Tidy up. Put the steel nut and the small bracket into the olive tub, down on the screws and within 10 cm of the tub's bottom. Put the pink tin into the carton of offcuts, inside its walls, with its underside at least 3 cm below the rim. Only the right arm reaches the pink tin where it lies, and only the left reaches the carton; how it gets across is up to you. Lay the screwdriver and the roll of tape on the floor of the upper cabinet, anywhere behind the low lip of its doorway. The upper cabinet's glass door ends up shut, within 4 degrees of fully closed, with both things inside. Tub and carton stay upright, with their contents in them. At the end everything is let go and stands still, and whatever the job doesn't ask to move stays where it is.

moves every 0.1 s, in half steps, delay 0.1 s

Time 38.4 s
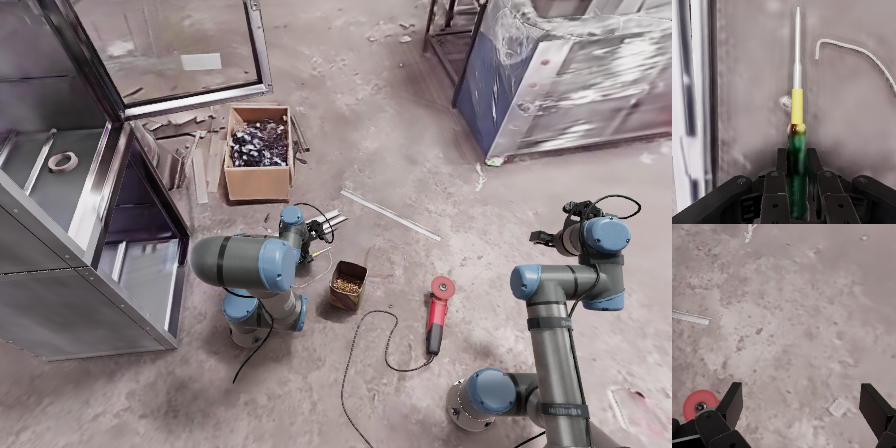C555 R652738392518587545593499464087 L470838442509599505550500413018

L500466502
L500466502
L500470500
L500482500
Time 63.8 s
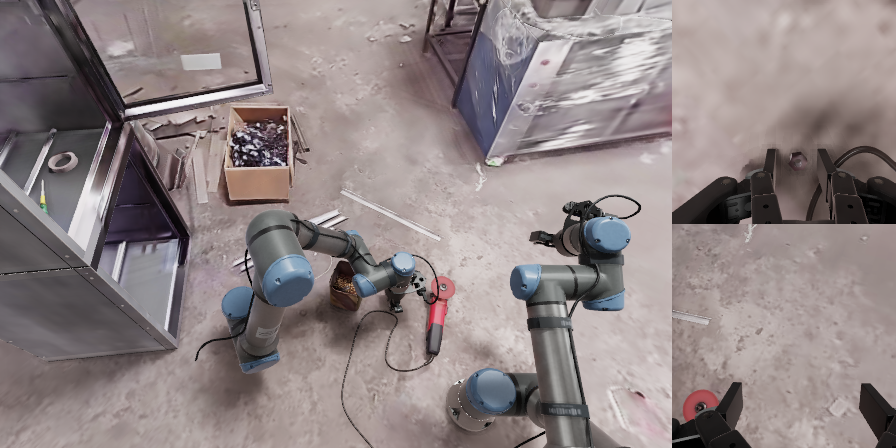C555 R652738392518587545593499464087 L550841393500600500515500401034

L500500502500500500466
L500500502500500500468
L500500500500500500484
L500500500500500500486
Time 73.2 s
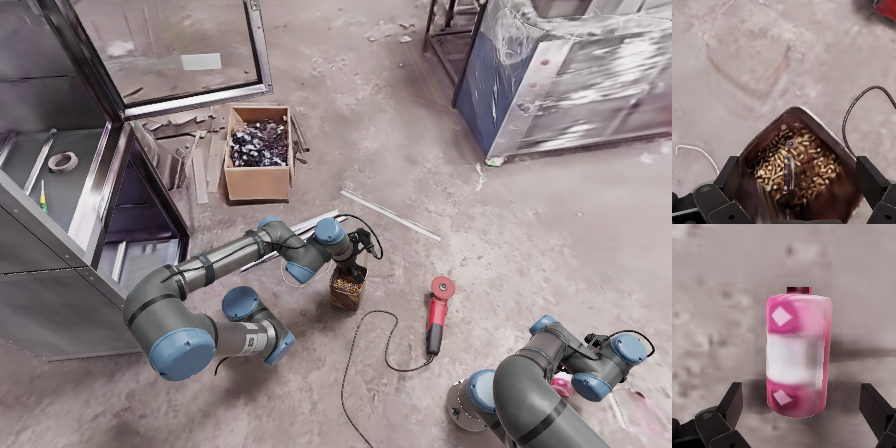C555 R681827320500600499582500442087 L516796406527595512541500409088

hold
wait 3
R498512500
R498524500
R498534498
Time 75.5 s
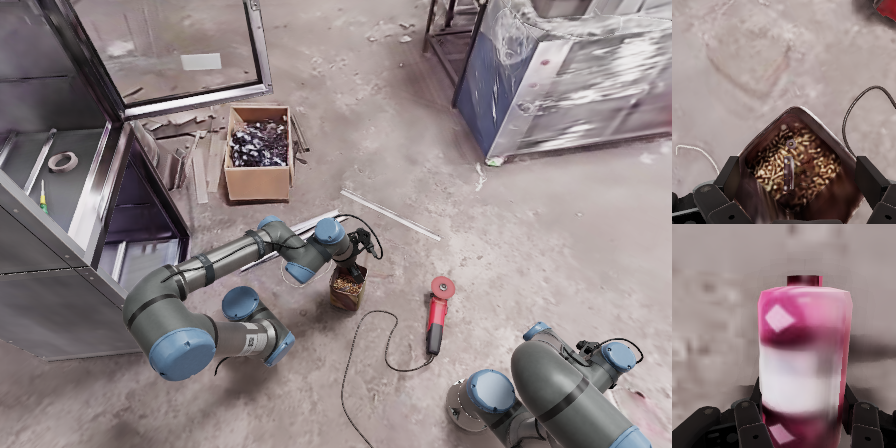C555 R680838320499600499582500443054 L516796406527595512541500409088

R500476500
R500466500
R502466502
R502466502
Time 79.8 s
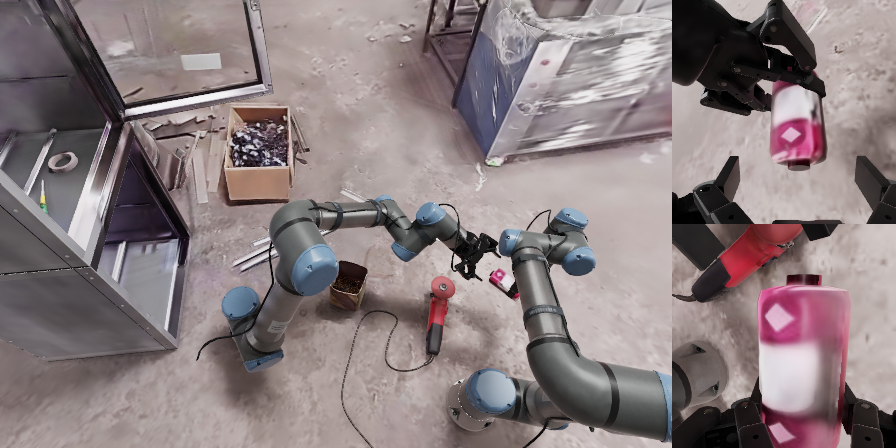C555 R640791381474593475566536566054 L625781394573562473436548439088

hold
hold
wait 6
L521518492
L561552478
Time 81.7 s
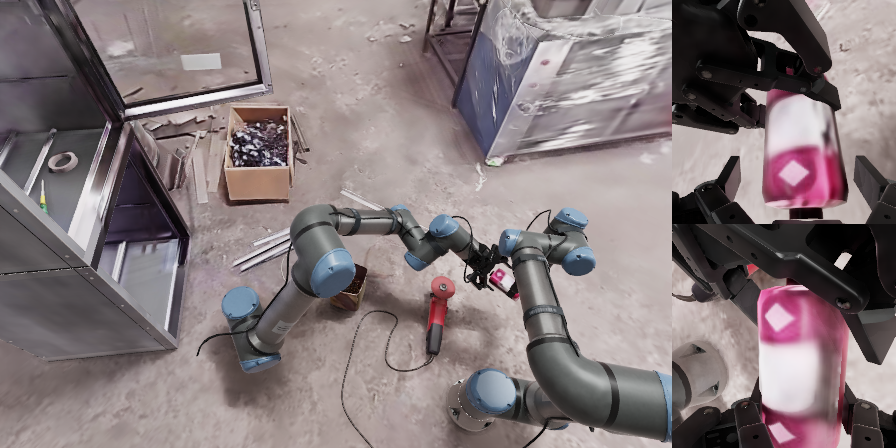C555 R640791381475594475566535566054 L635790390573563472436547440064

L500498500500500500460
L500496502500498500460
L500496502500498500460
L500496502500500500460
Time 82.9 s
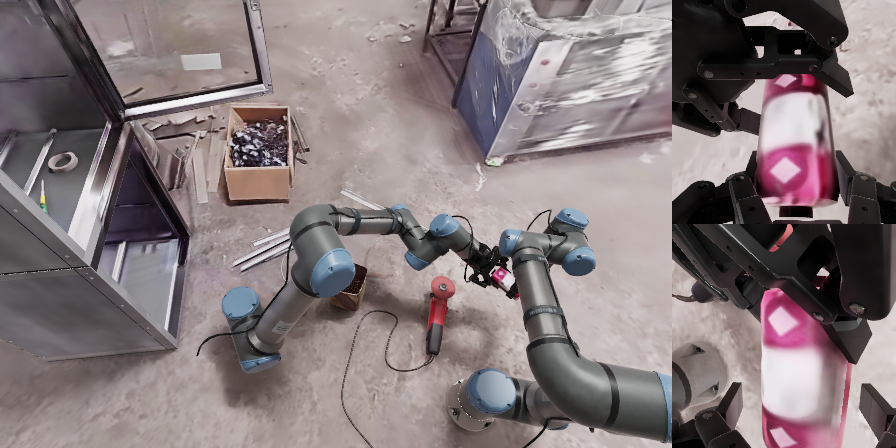C555 R640791381474594476567535565087 L636789390573563472436547439057

hold
hold
R505478507
R518438519
R523420522
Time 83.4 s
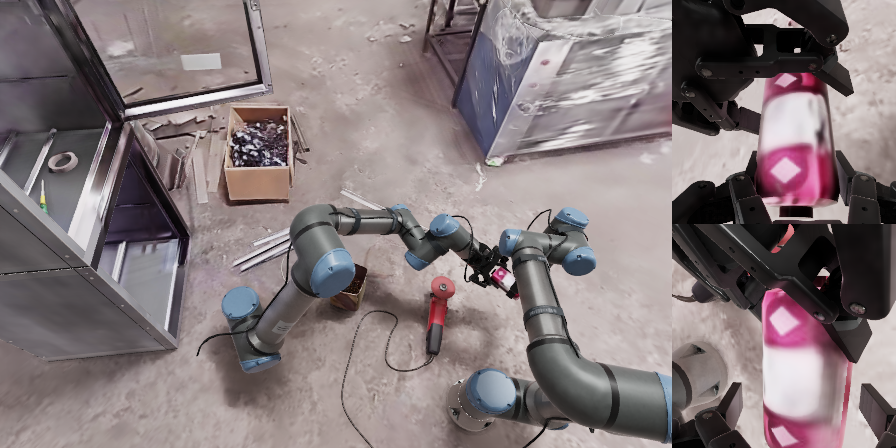C555 R641787382475594476567535566087 L636789390573563472436547439057

R517448513
R505484503
hold
hold
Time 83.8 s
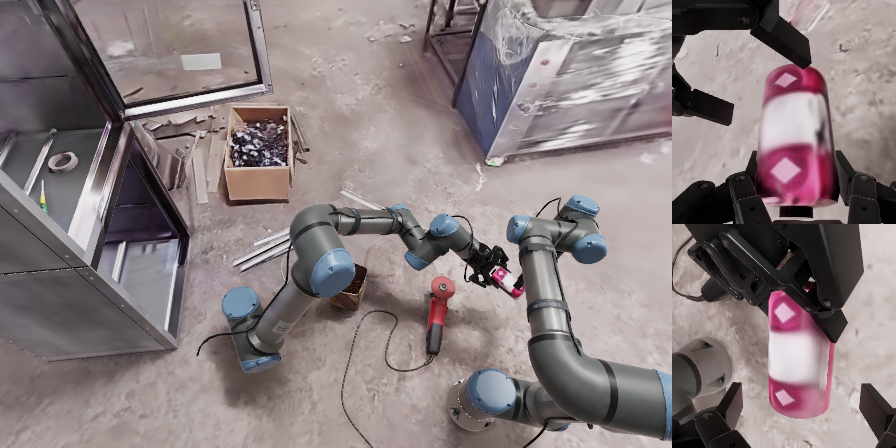C555 R643781384475594476567535566087 L636789390573563472436547439057

hold
L497498525500494502490
L489494598499476506490
L469486704499452516490
L433472809496428523490
L444474729499446516490
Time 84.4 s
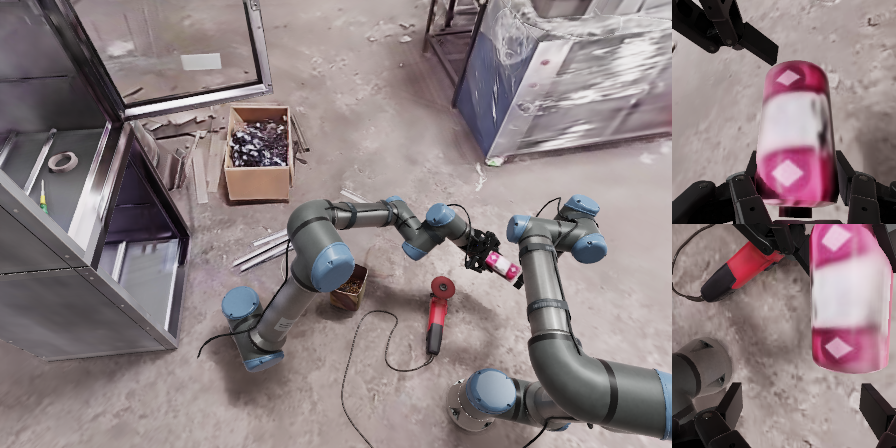C555 R643780384475594476567535566087 L631788421572569489449542425057

L404470766498434519490
L343460819496418523490
L355460788496426521490
L305452783496420521490
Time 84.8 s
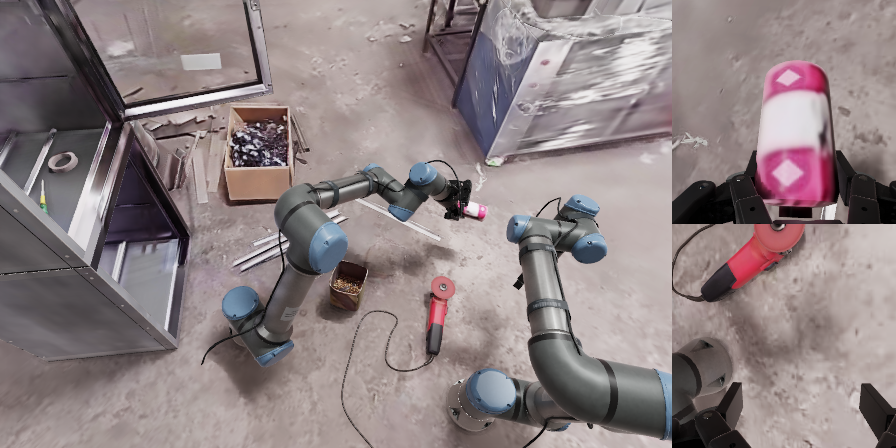C555 R643780384475594476567535566087 L607782475559578520484535408057

L238442795494406524490
L261446766496416519490
L232440722497418517490
L185432699500412518490
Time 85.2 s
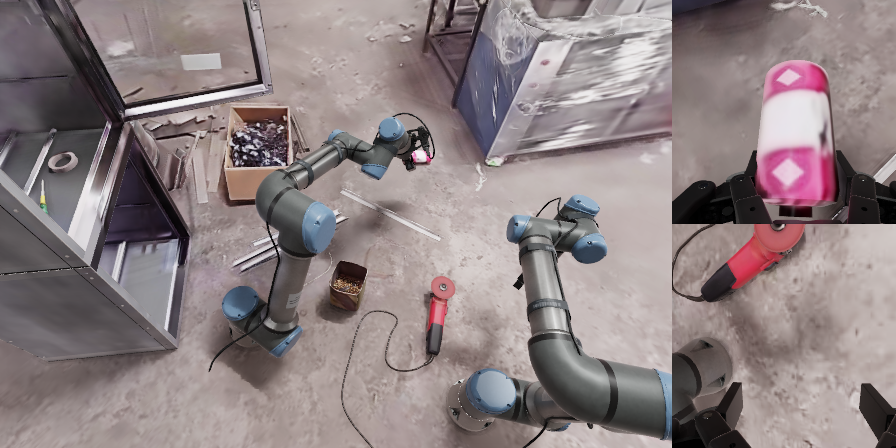C555 R643781384475594476567535566087 L571775515537584539523533408057

L213436677500420518490
L225434624501428516490
L219432595499428516490
L247440583501436514490
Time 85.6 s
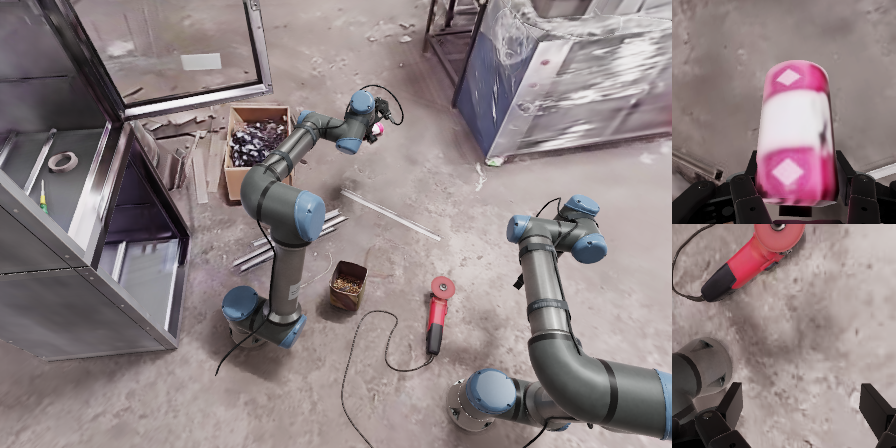C555 R643781384475594476567535566087 L505760548497587550567539436057

L295444545500450512490
L332454525502460510490
L325452522502458510490
L424476505501482504490
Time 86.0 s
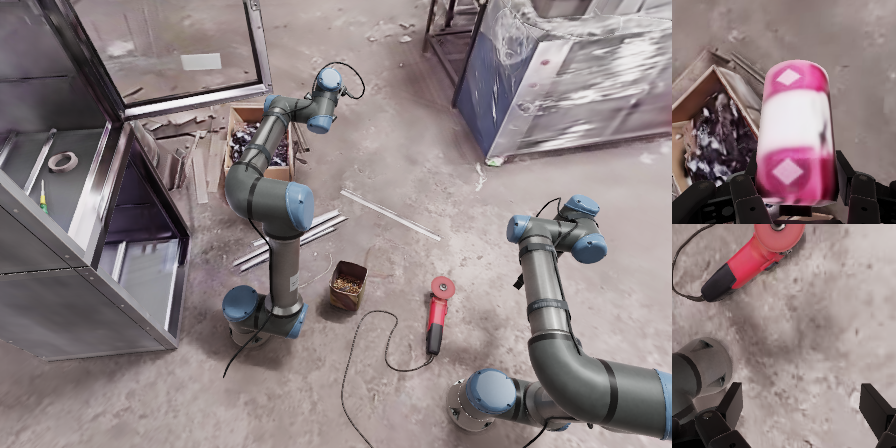C555 R643781384475594476567535566087 L477753553480586547577544454057

L482492500
hold
hold
hold
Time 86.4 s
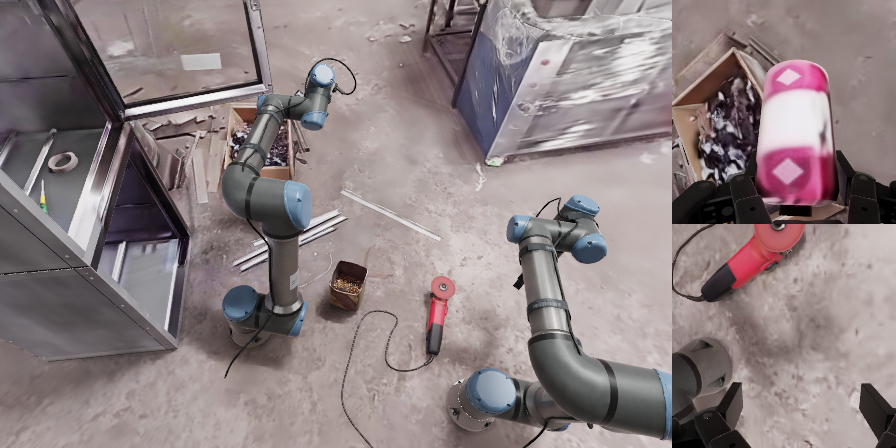C555 R643781384475594476567535566087 L475752553479586547578544455057

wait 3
L493506514500498500490
L472528556497492496490
L439566614492484489490
L401608660487476484490
L367644681484470481490
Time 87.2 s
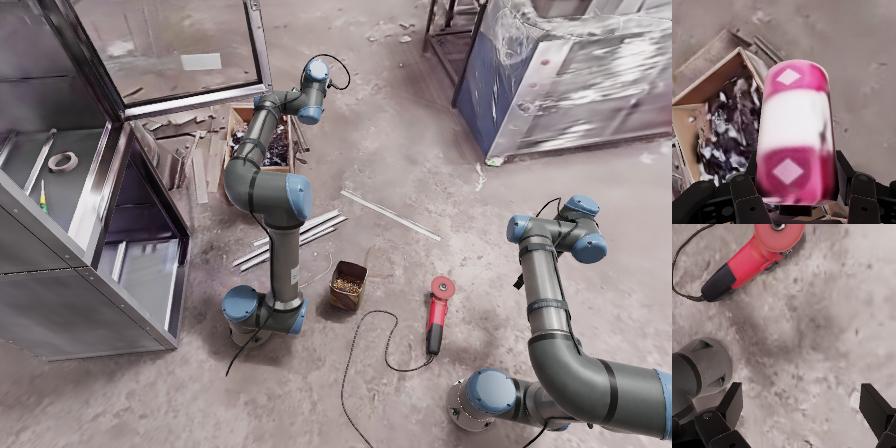C555 R643781384475594476567535566087 L466761570480588542584538460057

L342668680484468479490
L328680661484468479490
L334674627486470480490
L359650589489476484490
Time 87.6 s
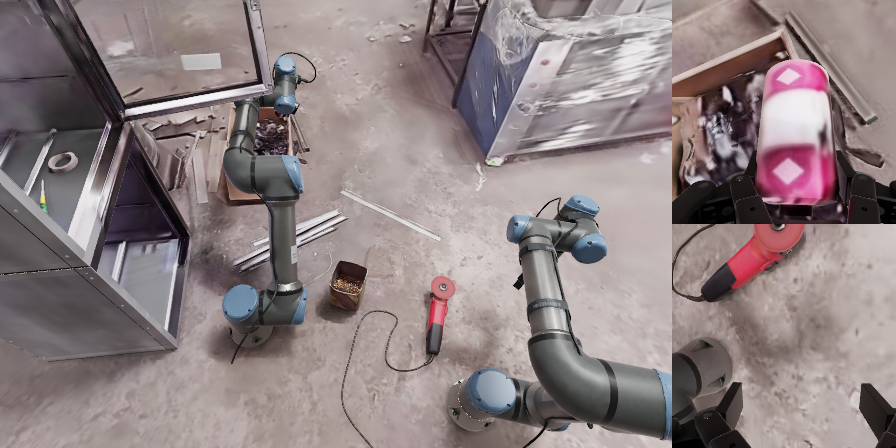C555 R643781384475594476567535566087 L436790599484594530594524475057

L406604551492484489490
L457552521495494495490
L491518504
L500508498
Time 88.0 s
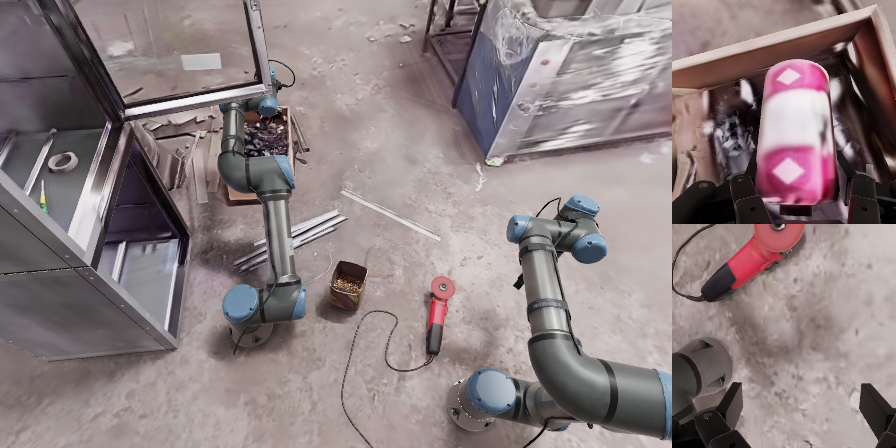C555 R643781384475594476567535566087 L425802606487596526596518480057

L500506498
L500506500
hold
hold
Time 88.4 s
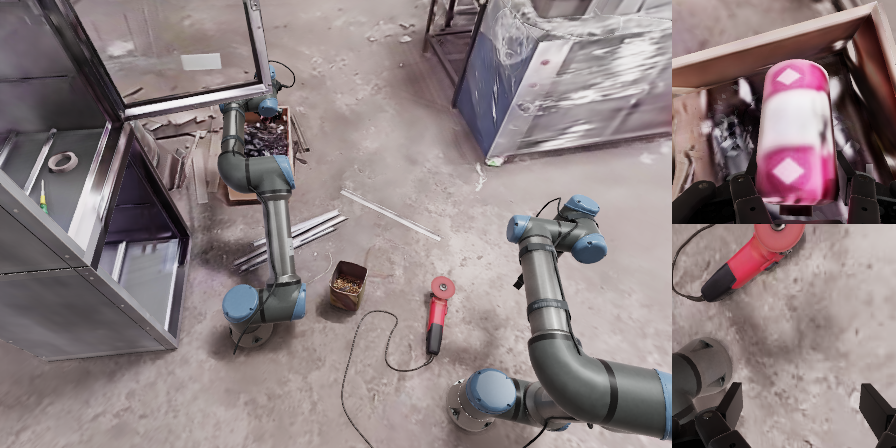C555 R643781384475594476567535566087 L425803606487596526596518480056

L500504498
L500504498
hold
hold
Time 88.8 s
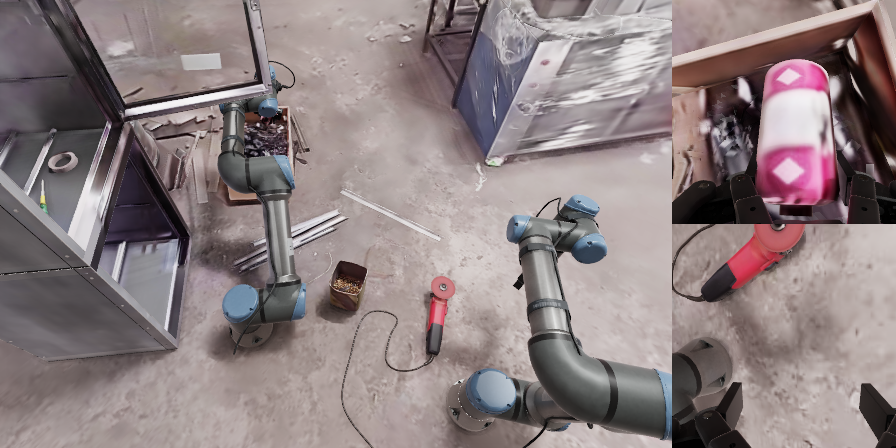C555 R643781384475594476567535566087 L425804606487596525596518480056

hold
L500510502
L500522502
L500534500
L500540498
L500528498
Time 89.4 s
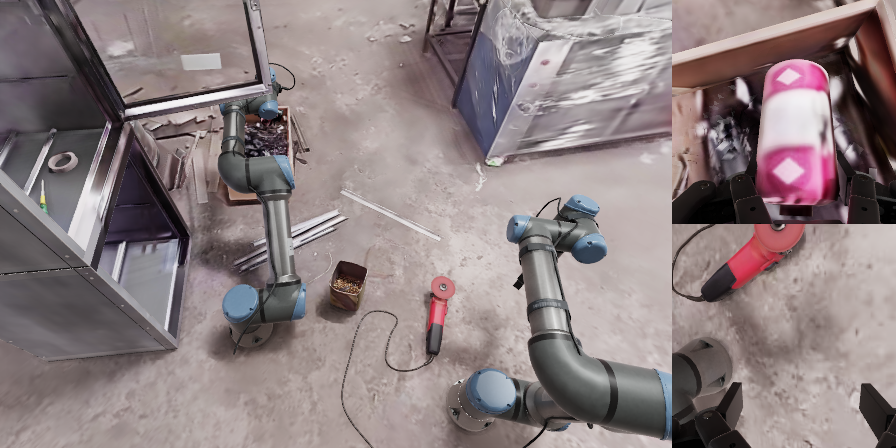C555 R643781384475594476567535566087 L425807606487596526596518480056

L500516500
L500506500
L500506500500500500532
L500504500500500500532
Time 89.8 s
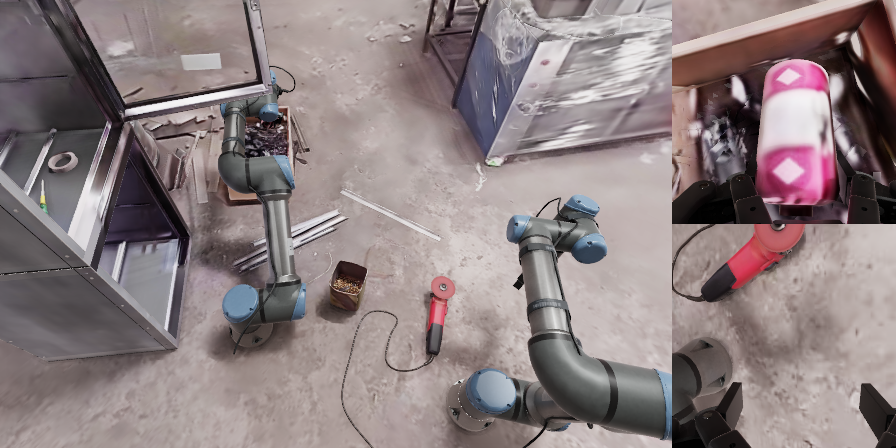C555 R643781384475594476567535566087 L425809606487596526596518480056

L500506500500500500532
L500500500500500500523
L500502500500500500510
L500502500
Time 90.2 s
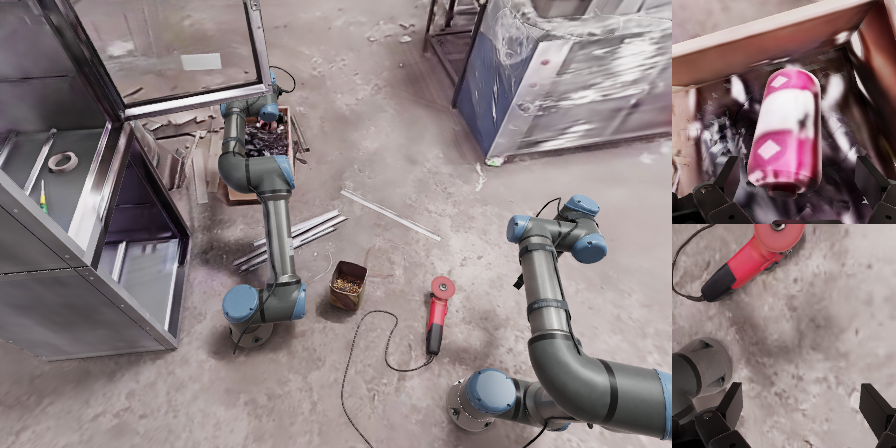C555 R643781384475594476567535566087 L425809606487596526596518480088

L500490500
L500478498
L500466498
L500462500
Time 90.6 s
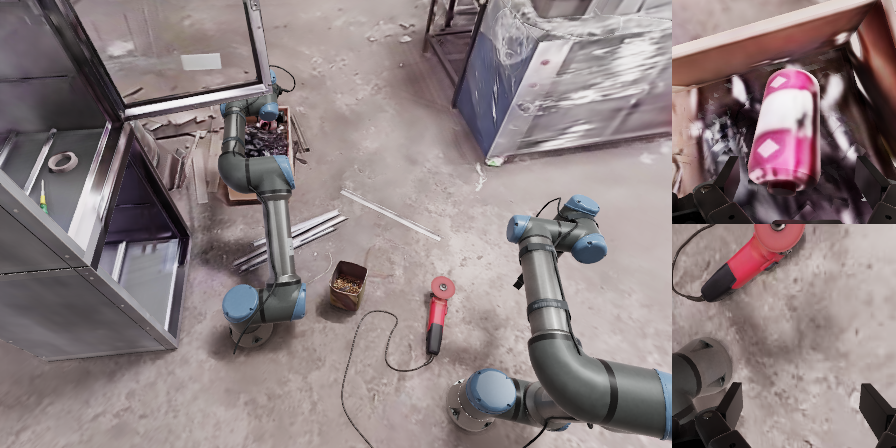C555 R643781384475594476567535566087 L425807606487596525596518480088

L500458502
L500460502
L500460500
L500466500
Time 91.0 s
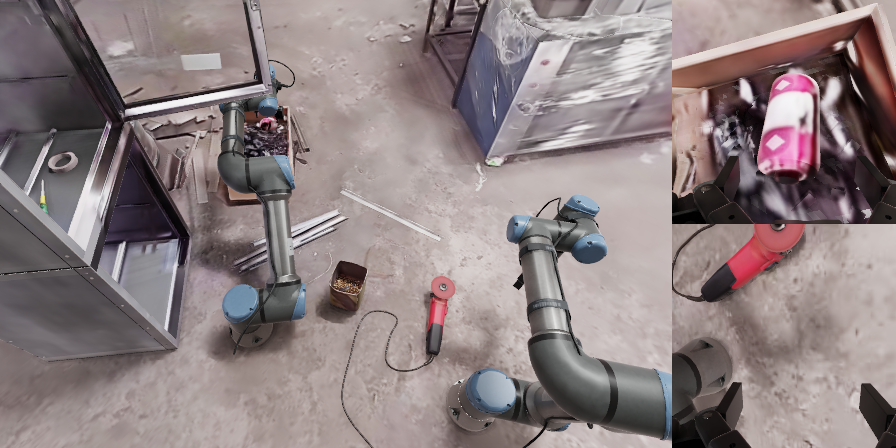C555 R643781384475594476567535566087 L425801606487596526596518480088

L500468500500500500460
L500464500502500500460
L500460500502500500460
L500470498500500500460
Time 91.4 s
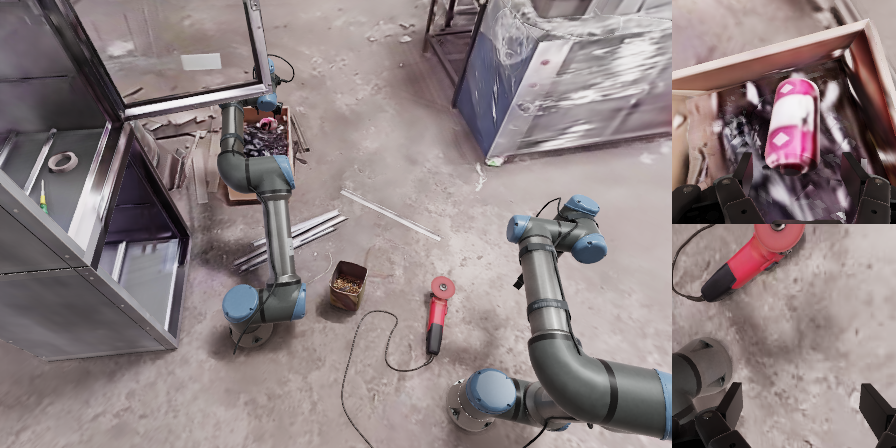C555 R643781384475594476567535566087 L425796606487596526596518480054

L500476500500500500460
L500492500500500500460
L500504500500500500471
L500502500500500500486
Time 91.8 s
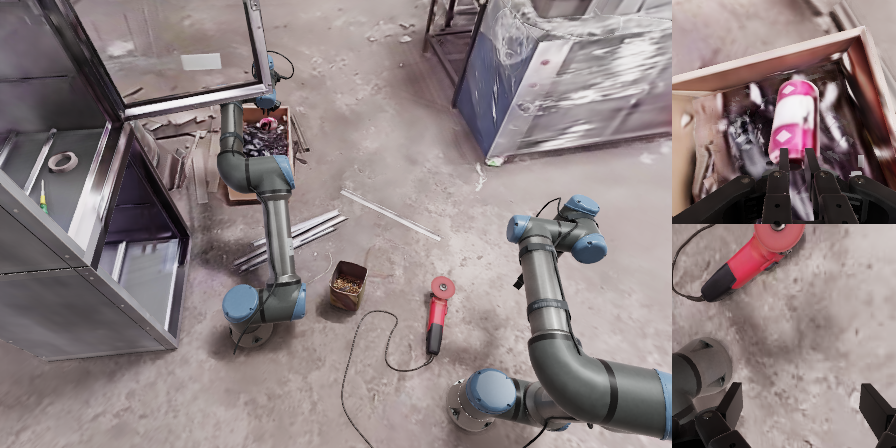C555 R643781384475594476567535566087 L425793606487596526596518480005

L500498500500500500495
hold
hold
hold
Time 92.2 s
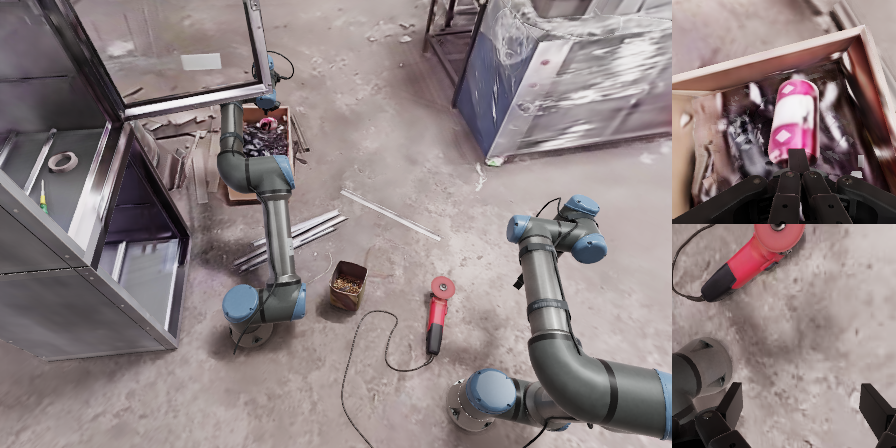C555 R643781384475594476567535566087 L424793606487596526596518481001

hold
L498500498501500504500
L493498493501502514500
L483494487500504529500
L477482478498508543500
L473472469498508553500
L474460460500510559500
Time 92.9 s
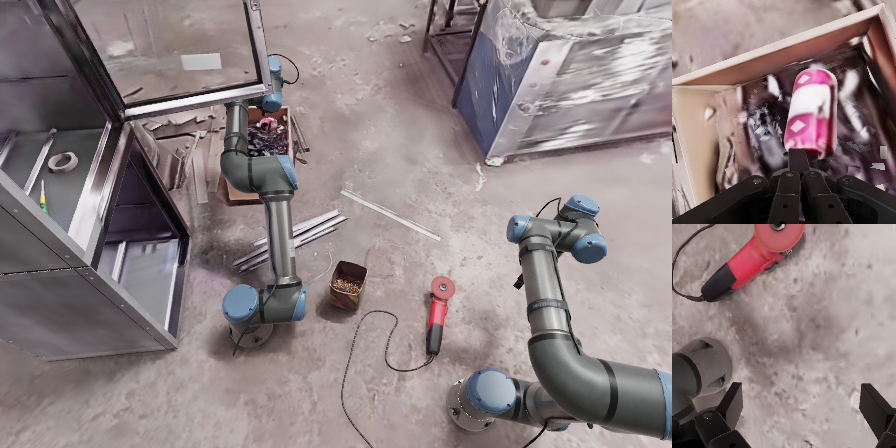C555 R643781384475594476567535566087 L420792602466590526589540477001

L475446454500508561500
L478438449498506562500
L485432446499504557500
L492434449500504549500
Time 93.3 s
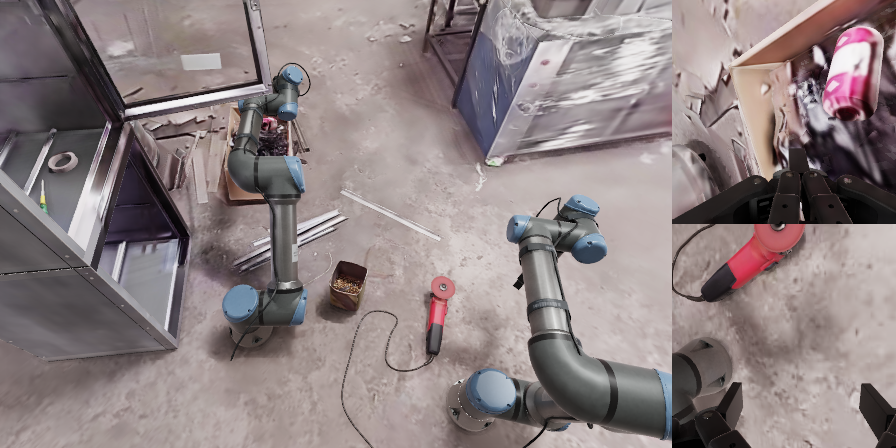C555 R643781384475594476567535566087 L416782594436572527566570473001

L497444456499502537500
L500460471499500525500
L502480487500500510500
L501492496
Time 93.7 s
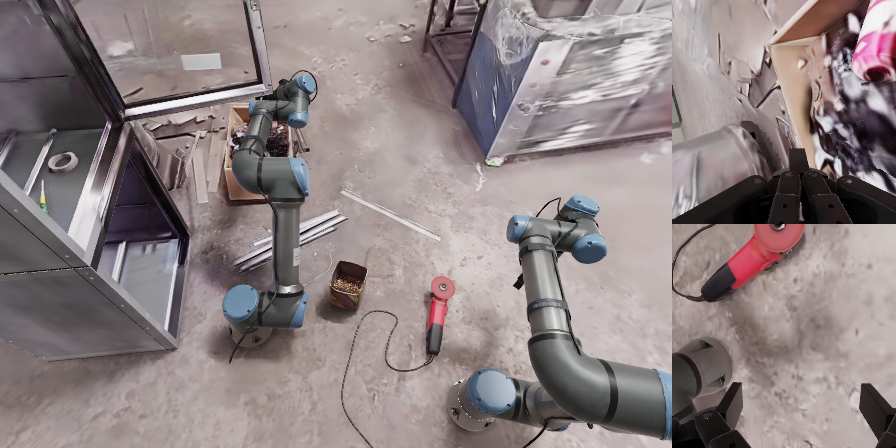C555 R643781384475594476567535566087 L416775588424559527553580472001

hold
hold
L500496500
L500496500
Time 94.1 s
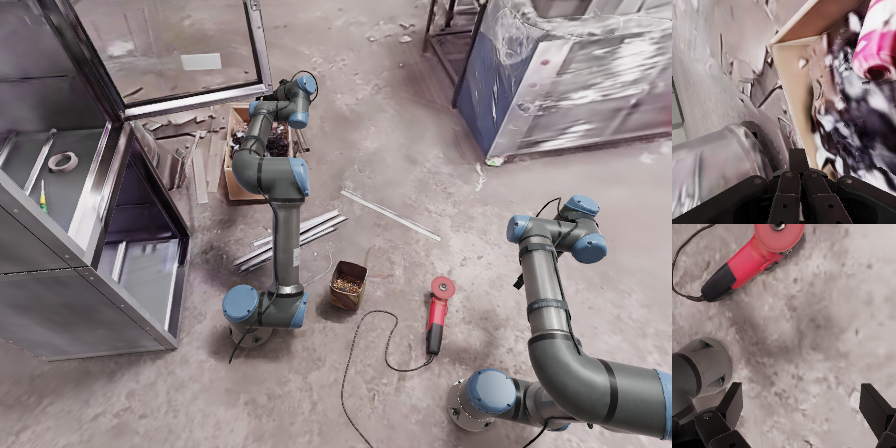C555 R643781384475594476567535566087 L416774588425559528553580472001

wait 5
L494494499500498502500
L478480494502496508500
L457460488503494516500
L435440478505490524500
L416418468506486529500
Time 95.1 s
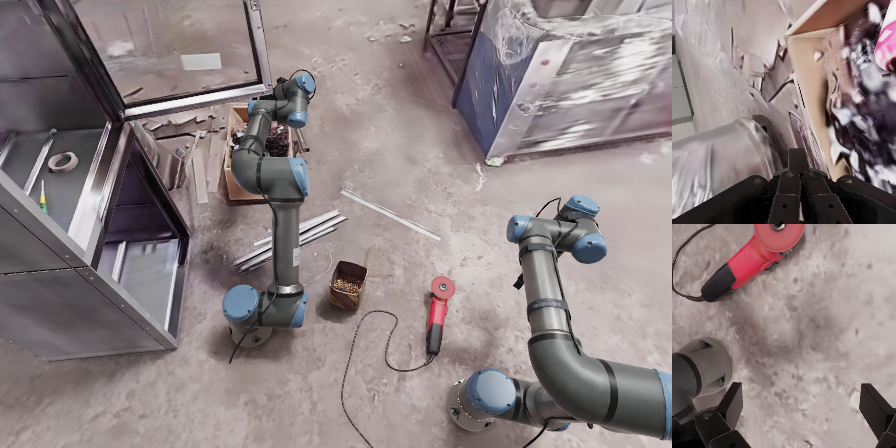C555 R643781384475594476567535566087 L408766585418551525545586476001

L403398454507480535500
L394382439508478541500
L393368421507472546500
L395358403505468548500
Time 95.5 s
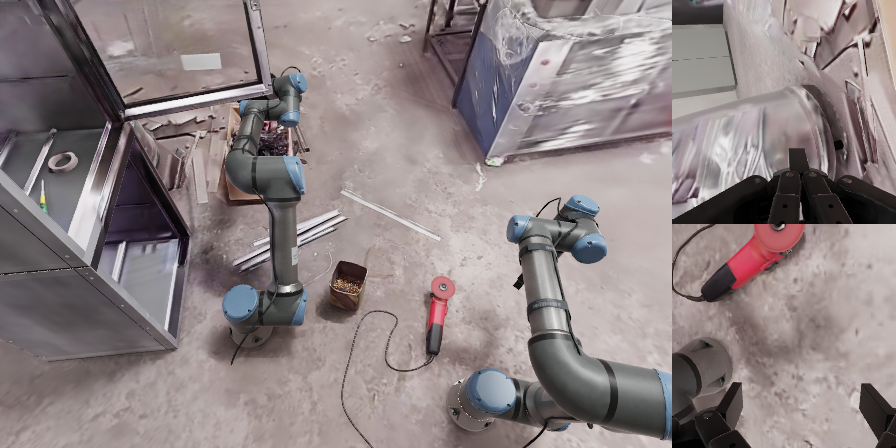C555 R643781384475594476567535566087 L391748576406530516528595485001

L404348387506462550500
L415346370506460550500
L431348357506454550500
L451354345503452548500
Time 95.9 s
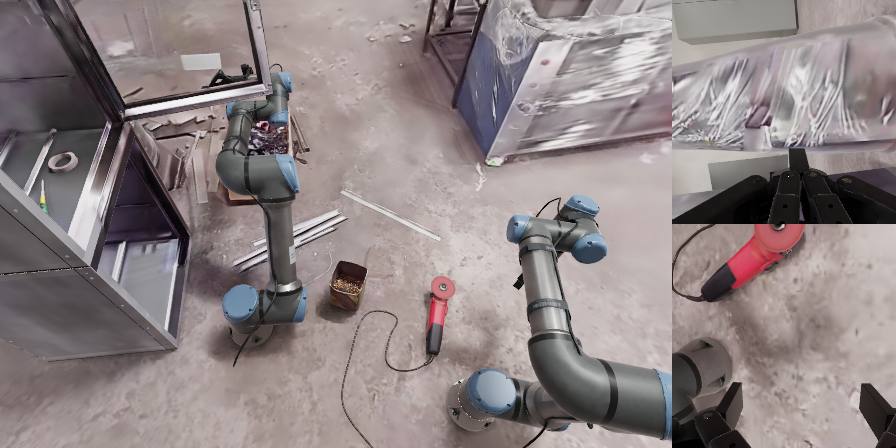C555 R643781384475594476567535566087 L375719554400499492500600492001

L470364337503448546500
L490378337502446542500
L508388337504446540500
L527406346503446536500
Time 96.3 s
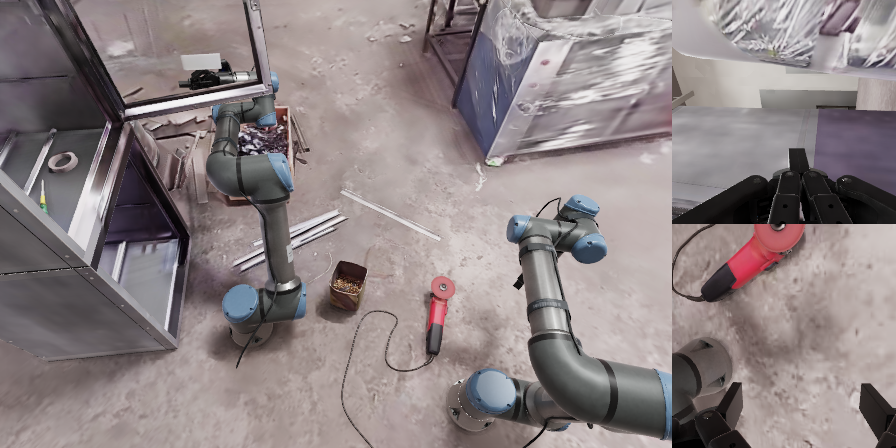C555 R643781384475594476567535566087 L372696524412474460475596490001

L537420356502448532500
L544436371503450528500
L547450387502456522500
L548462405504462518500
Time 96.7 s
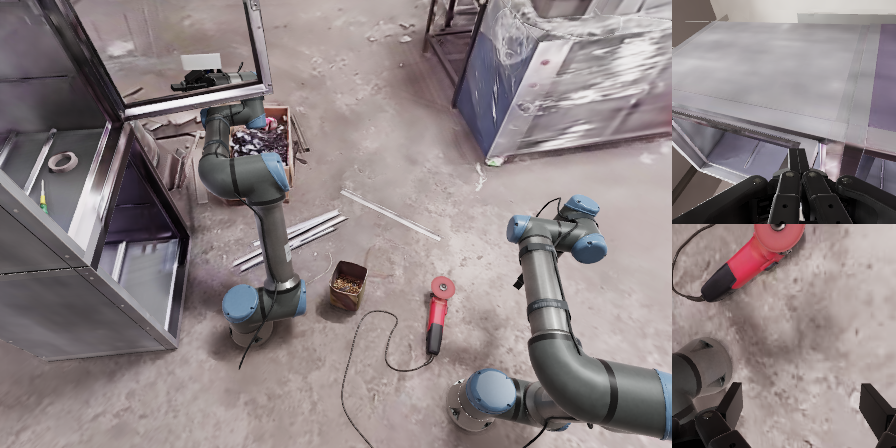C555 R643781384475594476567535566087 L379683500435460435462591482001

L544472426503468514500
L535482448502476512500
L520492469501484506500
L509498486500494502500
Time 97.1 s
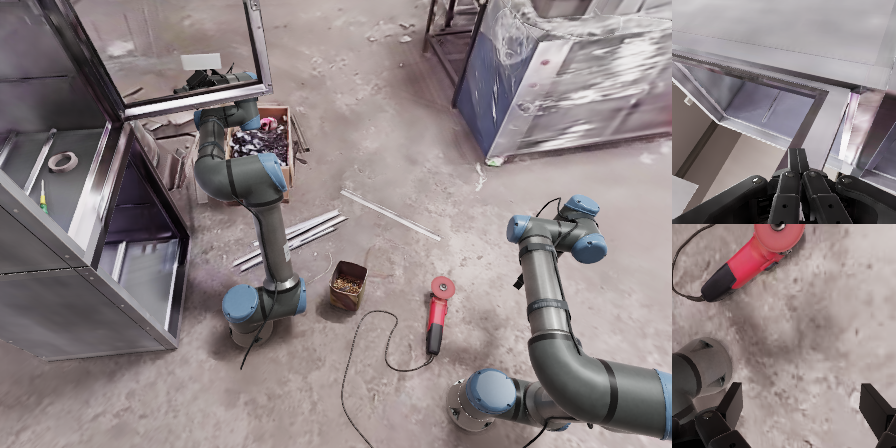C555 R643781384475594476567535566087 L386679489450457425459588477001

L504500497
L500502502
hold
hold
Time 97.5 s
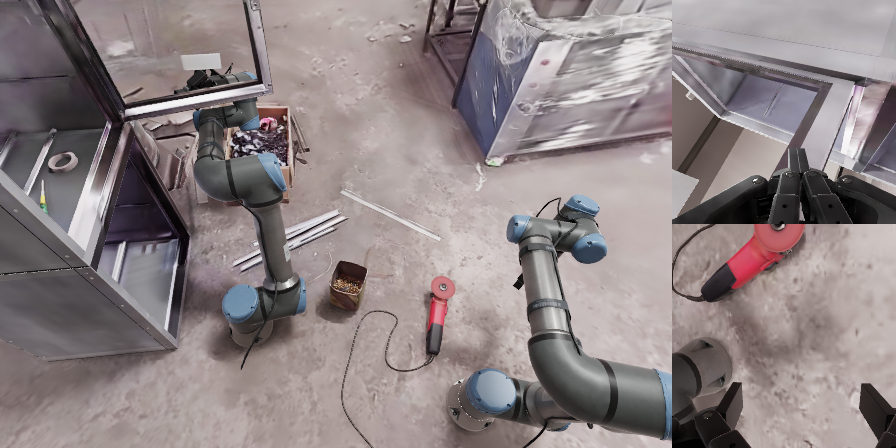C555 R643781384475594476567535566087 L386679488450457425459588477001

L502502489494502499500
L504504479489504498500
L508502468487506496500
L508500468487506496500
L508500468487506496500
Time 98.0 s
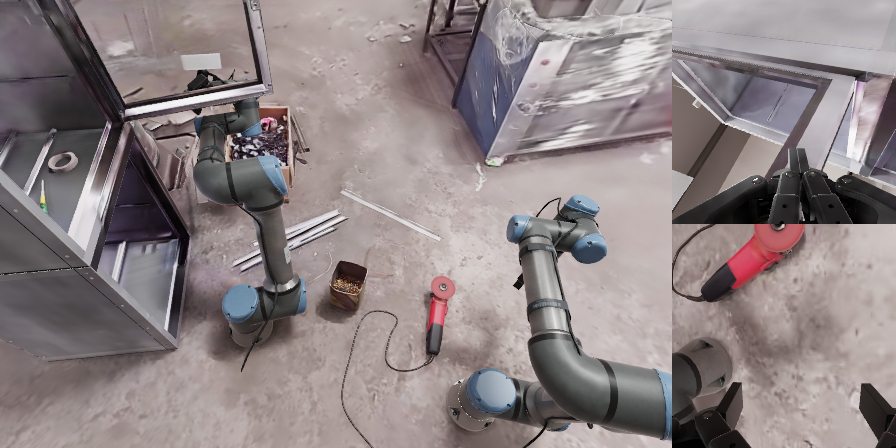C555 R643781384475594476567535566087 L387679484447453429460587472001

L505500475489504496500
L505500473491504498500
L505500473491504498500
L506500466491506498500
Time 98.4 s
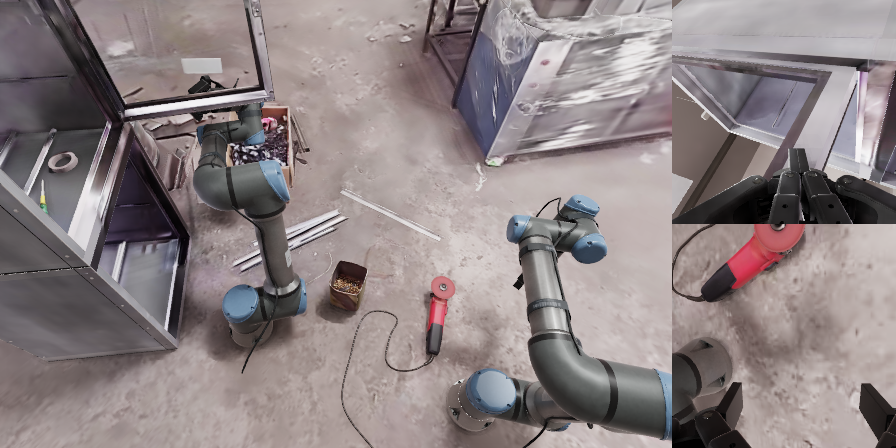C555 R643781384475594476567535566087 L388679478444449434461586467000

L506500468491504498500
L506500466491504498500
L505500473491504498500
L504500471491504498500
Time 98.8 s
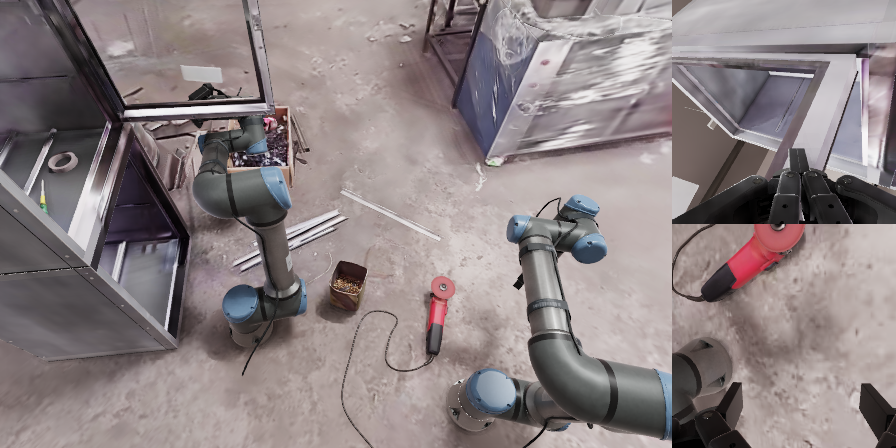C555 R643781384475594476567535566087 L389679473442447438461585464000

L502500471493502497500
L504500467493502497500
L502500467495502497500
L502500467494502499500
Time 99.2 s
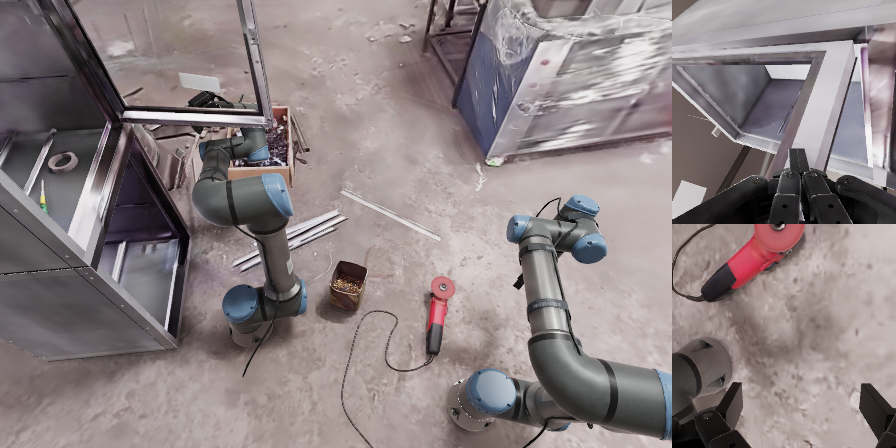C555 R643781384475594476567535566087 L389679468440445441462584461000

L502500471
L500500471496502499500
L500500469
L497500466495502497500
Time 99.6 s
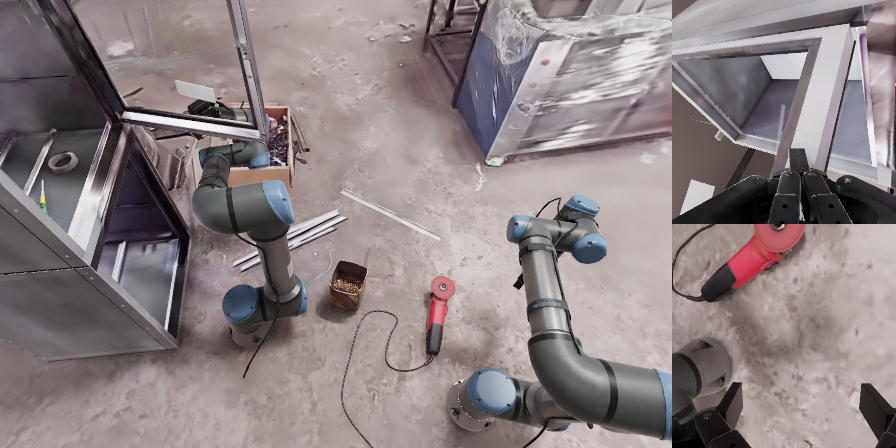C555 R643781384475594476567535566087 L389679463439444444462583459000

L497500466
L497500466497500496500
L498500472
L497500472
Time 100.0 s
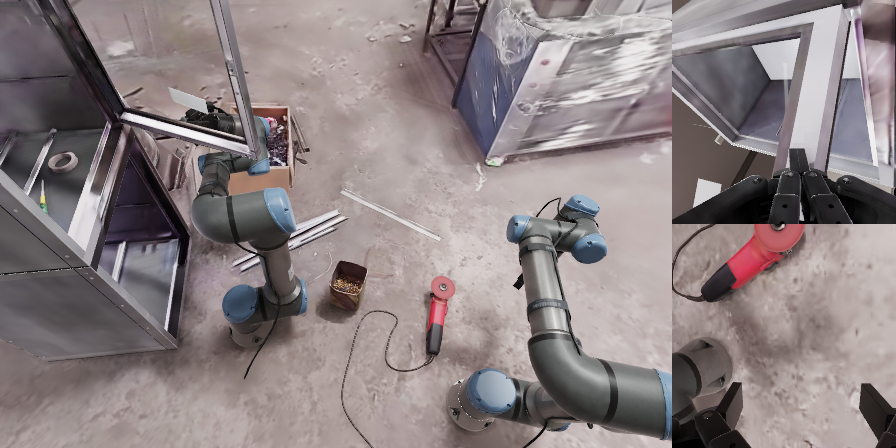C555 R643781384475594476567535566087 L389679457438445444463583458000

L494500471498500498500
L493500467
L493500465499500496500
L493502467
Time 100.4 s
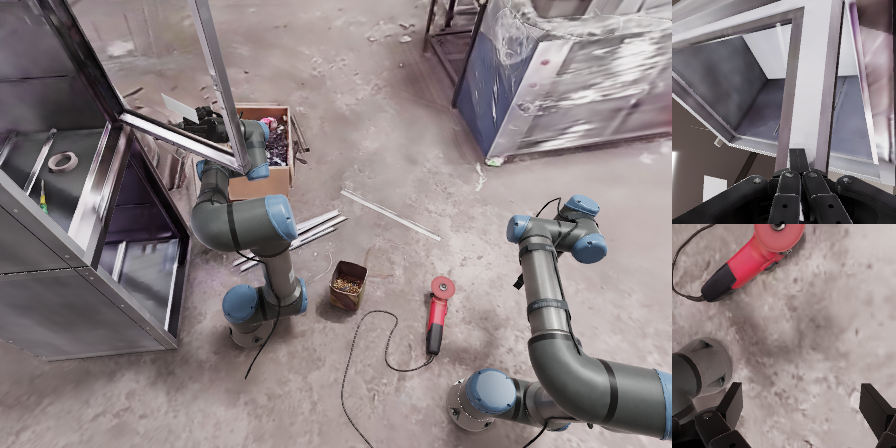C555 R643781384475594476567535566087 L388679451437445445464583458000

L495502473
L493500473500500498500
L490500471501500496500
L489500467
